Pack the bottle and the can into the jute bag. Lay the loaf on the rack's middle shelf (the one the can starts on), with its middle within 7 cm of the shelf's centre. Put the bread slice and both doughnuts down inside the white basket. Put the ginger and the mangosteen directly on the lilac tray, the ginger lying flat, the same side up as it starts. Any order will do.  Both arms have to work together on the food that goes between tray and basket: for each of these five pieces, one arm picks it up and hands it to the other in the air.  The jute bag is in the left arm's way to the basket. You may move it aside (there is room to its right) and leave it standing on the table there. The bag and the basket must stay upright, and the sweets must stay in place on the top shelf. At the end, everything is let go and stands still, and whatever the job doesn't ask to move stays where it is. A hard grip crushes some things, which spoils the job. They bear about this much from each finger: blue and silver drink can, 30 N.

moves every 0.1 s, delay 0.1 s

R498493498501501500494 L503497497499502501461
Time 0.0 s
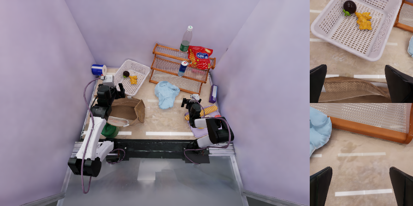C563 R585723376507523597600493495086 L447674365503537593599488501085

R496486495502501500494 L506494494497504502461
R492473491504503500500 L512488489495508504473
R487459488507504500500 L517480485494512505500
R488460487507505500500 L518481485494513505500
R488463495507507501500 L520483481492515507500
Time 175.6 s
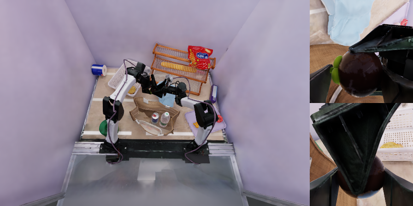C563 R508691377402492519516528595058 L511695376565575512575434507067

R501500501500501500485 L500498499
R501500501500500500485 L500498499
L500498499
L500498499
L500498499
L500498499
L500498499
L500498499
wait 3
L500499499500500500520
L500499499500500500520
L500499499500500500518
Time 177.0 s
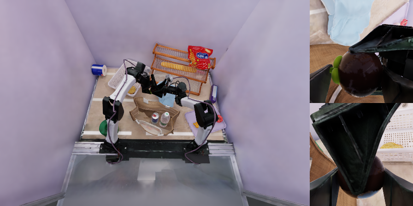C563 R508691377402492519516528595057 L511695376565575512575434507076

L499502500
R500498499 L499505501
R500498499 L499505501
R500498499 L499505501
L499505501
L499505501
L496503502
L494500503
L488493505
L482485509
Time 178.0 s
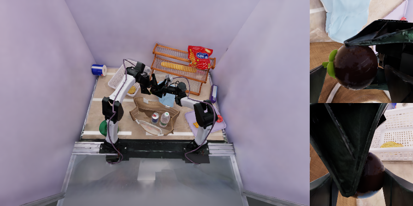C563 R507691377402492519516528595057 L511693375566574511574433507085

R506498498 L478481512
R512497497501501499490 L472485515
R520496495 L474499513496500502500
R528494492 L480511509494500503500
R534488491502499498490 L487519505493501503500
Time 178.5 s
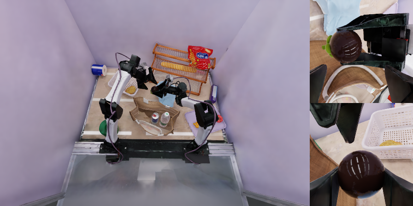C563 R510692377402493521518529594057 L505680378567572517573432503085

R535484490503498496490 L492519504494501502500
R536486490502499491490 L494516507496501501500
R537492489500500485490 L495515509
R538506487496500479490 L495515510
R539516486493500475490 L494516510
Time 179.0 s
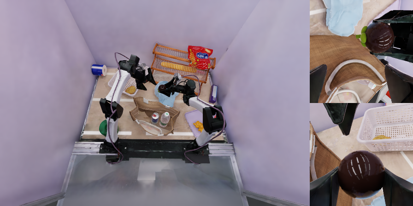C563 R523686377403500524523524594057 L504681376567573513574432505085

R538527484489499473490 L494516511
R538537479485498472490 L494516511
R540543475483497471490 L494516511
R541543472483497470490 L494516511
R543540471483497470490 L494516511
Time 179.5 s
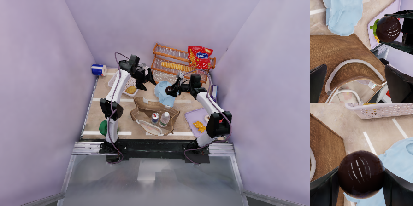C563 R536690375407528525532522592057 L504681376567573513574432505085

R544540470483497470490 L495515509
R543537468483496470490 L497509506
R541531467484495471490 L500502502
R539527468485495472490
R538524469486495472490
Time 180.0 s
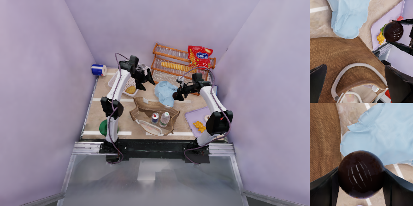C563 R552700368426564517539521590057 L502685379566574511574433507085

R539524471487495472490
R539522472487495472490
R539521474487496472490
R539520475487496472490
R541519476488497472490
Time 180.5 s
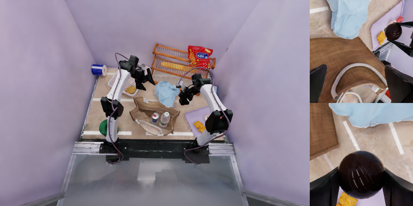C563 R566706361451587507542516589057 L502685379566574511574433507085

R542518476488497472490
R542517477488497472490
R542518476487497472490
R543520474486497472490
R543521472486498471490
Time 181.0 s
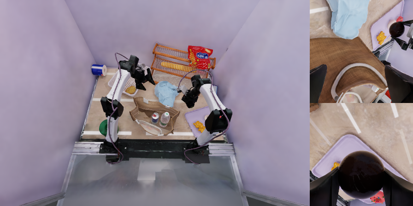C563 R581710357483598501546507589057 L502685379566574512574433507085

R543521471485498471490
R544520473486498471490
R542520475486498472490
R541521476487498473490
R534526480489499477490
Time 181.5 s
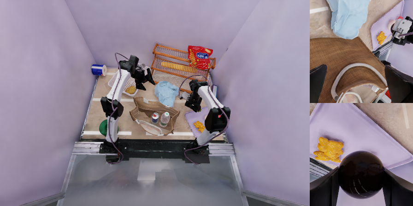C563 R596716350515598490546502589057 L502685379566574512574433507085

R528531484491499482490
R519525488494500488490
R512525491495501492490
R508523493497501495490
R506524492496501497490
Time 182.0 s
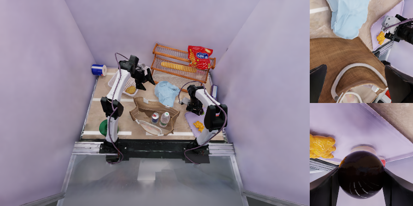C563 R603724347531594486544499590057 L502685379566574512574433507085

R505523490495501498490
R505520490495501498490
R505518490495501498490
R505517489495501498490
R505516489494501498490
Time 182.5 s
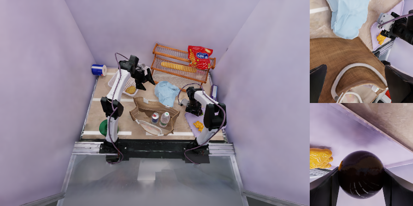C563 R604730348532594487543497590057 L502685379566574512574433507085

R505514488494501499490
R505513488494501499490
R505513487494502499490
R505511486493502498490
R505510486493501498490
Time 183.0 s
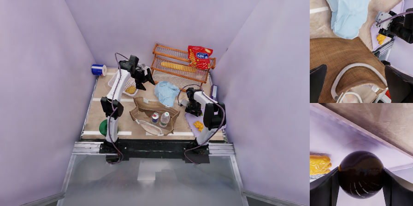C563 R604733348532594488544496590057 L502685379566574512574433507085

R505508486493501498490
R505507486493501499490
R504506486493501499490
R504506486493501499490
R504506486493501499490
R504506486493501499490
R504506486493501499490
R504506486493501499490
R504506486493501499490
R504505486494501499490
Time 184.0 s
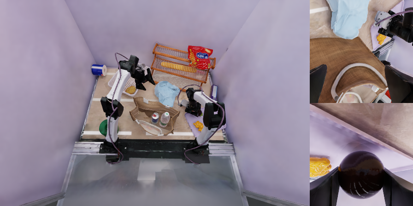C563 R604734348532594487544497590057 L502685379566574512574433507085

R503503489495501499490
R502500492497500499490
R501499495
R501499495
R501499496
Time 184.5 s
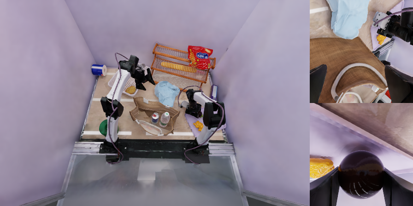C563 R605735346533593484544500590057 L502685379566574512574433507085

R501498496
R501498497
R500498497
R500498497
R500498497
R500499497
R500499497
R500499497
R500499498
R500499498498500500520
R500499498498500500520
R500499498499500500517
hold
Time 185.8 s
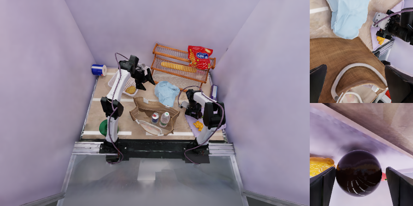C563 R605735345533593483544501590076 L502685379566574512574433507085

hold
hold
hold
hold
hold
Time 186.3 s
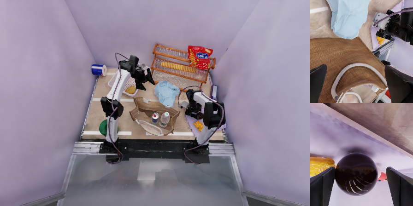C563 R605735345533593483544501590076 L502685379566574512574433507085

R496493502501499500500
R493487506502497500500
R489480508504496500500
R486473512506496501500
R486470513507498502500
R488468510506501504500
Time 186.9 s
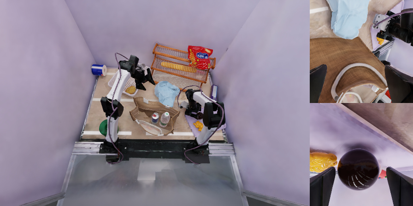C563 R604733345534592482543502590076 L502685379566574512574433507085

R491466506505503505500
R491464502503505505500
R494462496502504506506
R496460491502503507506
R503466489505502511505
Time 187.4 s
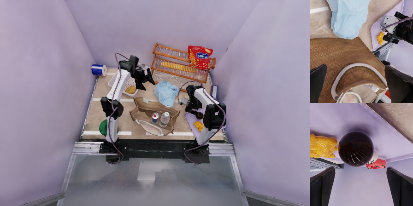C563 R602723347531594483544501590079 L502685379566574512574433507085

R509471490509502515500
R515478496514502520500
R517483499516500523500
R516485500517498524500
R515484503518496525500
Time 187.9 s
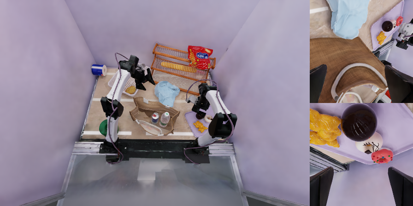C563 R609713342517598490550500586082 L502685379566574512574433507085

R514487504518495525500
R515491504518494525500
R515494504517494525500
R515496505517494524500
R511501506516494522500
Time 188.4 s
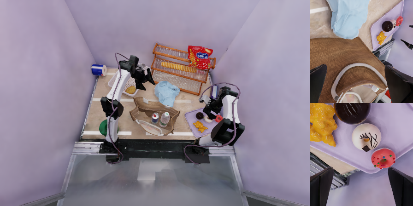C563 R621711338488599506555501584082 L502685379566574512574433507085

R508507507514493520500
R502514511511493515500
R497517512509494510500
R494517512507495507500
R495515512507496505500
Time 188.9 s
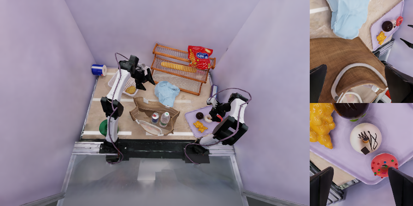C563 R626715335471595513553505585082 L502685379566574512574433507085

R498512513507498503500
R499510513507498503500
R499510512506499503500
R499510512506499503500
R498511511506499503500
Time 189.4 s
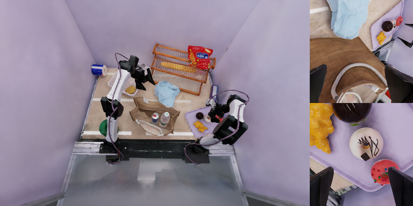C563 R625719336470594513551504586082 L502685379566574512574433507085

R498510511506499503500
R498506511506500503500
R498503511506500502500
R498502511506500503500
R497502510505500503500
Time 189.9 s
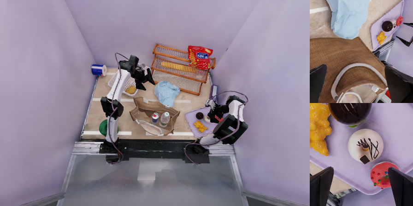C563 R626721336470594513550504586082 L502685379566574512574433507085

R497501510505500503500
R497501510505500503500
R497501510505500503500
R497501510505500503500
R497501509504500503500
R498501506503500502500
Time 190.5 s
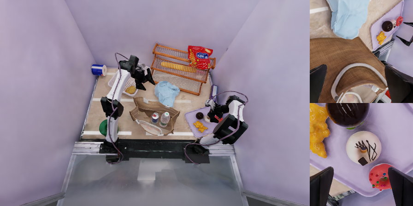C563 R625722337469594516551503586082 L502685379566574512574433507085

R499501504
R499500502
hold
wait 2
R500504500
R500509500
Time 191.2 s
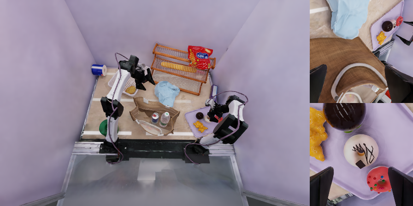C563 R625722338467593517551502586082 L502685379566574512574433507085

R501518500
R503525500
R504528501
R505526503
R505519505503500498500
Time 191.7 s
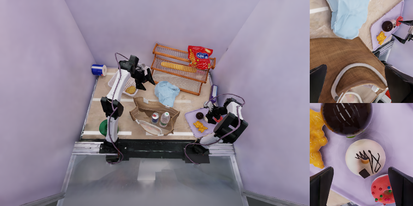C563 R624729337466593516551504586082 L502685379566574512574433507085

R505515505503500498500
R505512505503500498500
R504511504
R503511503
R502509503
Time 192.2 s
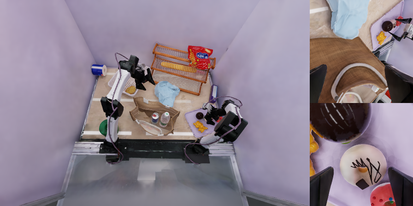C563 R625736337467593517551502586082 L502685379566574512574433507085

R502509502
R502509502
R502507502
R502504502
R502501502
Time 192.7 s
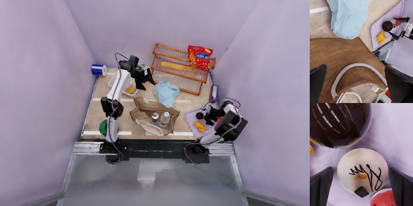C563 R625739337467593518551502586082 L502685379566574512574433507085

hold
hold
hold
R501500500500500500464 L497497498502499499478
R501500500500500500464 L494495497504498498478
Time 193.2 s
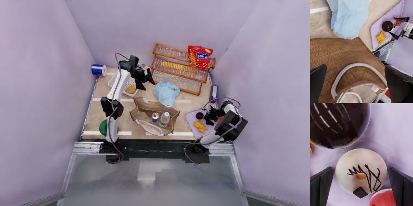C563 R625739338468593518551501586082 L502685379566574512574433507085

R500500500500500500474 L487488492508496494484
R500500500500500500491 L481474489513494490500
R502494502501500499491 L475458489520492486500
R503488504502500498491 L474449494524491483500
R504478505503500498490 L485459498522492484500
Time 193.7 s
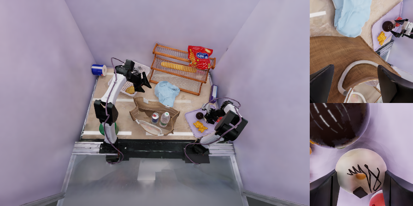C563 R625739338468593518551501586056 L496685374569570519570429506063

R505468506504500497490 L497473501518494485500
R504455506504500497490 L513492506512496489500
R502447504504500497490 L522503509508498492500
R496445502502499500490 L523503509505498495500
R491447499499498503490 L522501506505499496500
